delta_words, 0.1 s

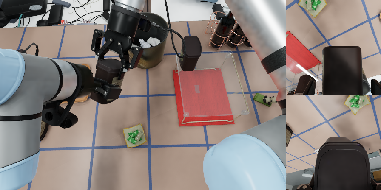R -110 440 277, -35 71 -62, 87 0 -49, 71. L -125 450 251, 25 86 45, -87 0 49, 87. Camera 804, -3 91 42, 100 4 0

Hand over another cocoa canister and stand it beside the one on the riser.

R tipaway 0 close 40 L left 5 up 16 near 9 tipaway 0 open 1
